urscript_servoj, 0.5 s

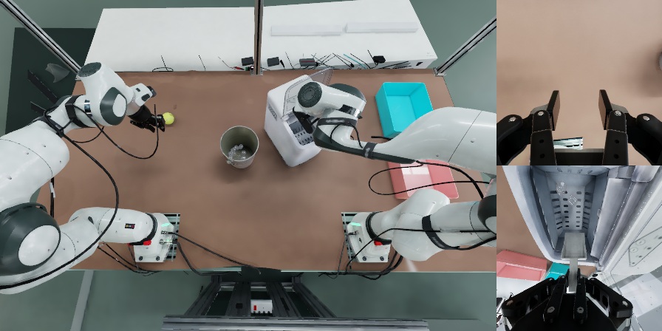R joints 53 -6 -9 -124 -41 108 -56, 461 -291 326, 37 -48 -80, 86 49 10, 19. L joints -4 -21 -1 -144 -9 122 0, 413 457 273, 0 -12 -99, -1 -99 12, 45. Camera -31 43 1066, 32 1 -95, 0 -100 -1
servoj([0.9291, -0.1013, -0.1515, -2.1694, -0.7128, 1.8792, -0.9836]) # right
rq_move(201) # right
servoj([-0.0675, -0.3750, -0.0119, -2.5126, -0.1540, 2.1351, 0.0026]) # left
rq_move(125) # left

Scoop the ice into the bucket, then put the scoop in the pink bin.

servoj([0.9279, -0.1131, -0.1516, -2.1862, -0.7071, 1.8860, -0.9909]) # right
rq_move(254) # right
rq_move(127) # left
